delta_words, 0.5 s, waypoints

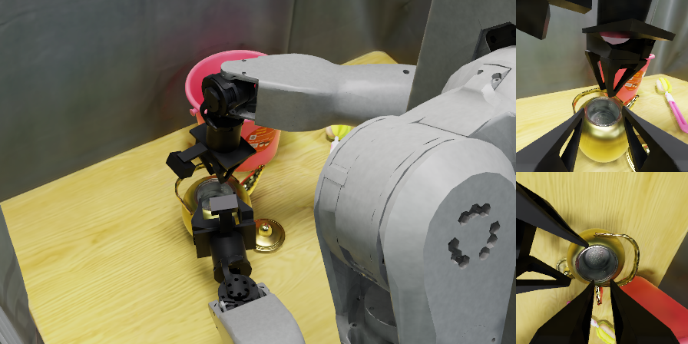R -69 881 756, -12 99 2, -65 -10 75, 24. L -69 895 702, -19 6 98, 98 0 19, 58. Camera 1014, 0 76 65, 100 0 0

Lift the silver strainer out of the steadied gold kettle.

R left 2 near 3 tipaway 0 close 1 L open 2
